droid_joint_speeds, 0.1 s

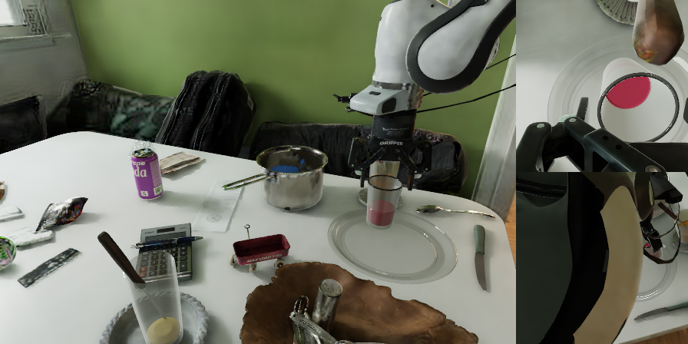R joints -33 24 30 -127 -20 147 -115, 542 -19 96, -1 -1 -100, -80 -60 2, 88. Camera 229 557 428, 71 -56 -43, -63 -78 -3

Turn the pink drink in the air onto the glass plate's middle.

[0.02, -0.03, -0.03, -0.05, -0.01, 0.04, 0.04, 0.45]
